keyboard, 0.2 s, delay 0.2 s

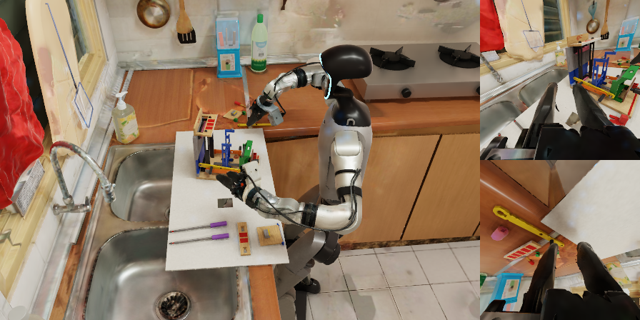R 49 863 1272, -40 89 20, -65 -13 -75, 28. L -40 778 865, -67 5 74, 73 18 66, 23. Camera 919, 0 64 77, 100 0 0

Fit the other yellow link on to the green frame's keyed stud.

R> d1 r1 w4 i1
